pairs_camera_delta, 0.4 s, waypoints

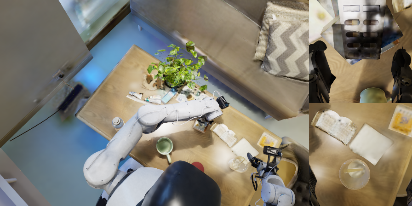R 527 265 1064, 16 -43 89, 97 23 -7, 119. L 304 74 1260, 15 18 97, 45 86 -23, 78. Camera 1377, 0 -26 -97

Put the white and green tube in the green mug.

R: position x=+0 y=+0 z=+0 rotation rx=-0.1 ry=+0.0 rz=+0.0 grip=+1 | L: position x=-53 y=-7 z=-26 rotation rx=+1.0 ry=+3.8 rz=+2.7 grip=+1
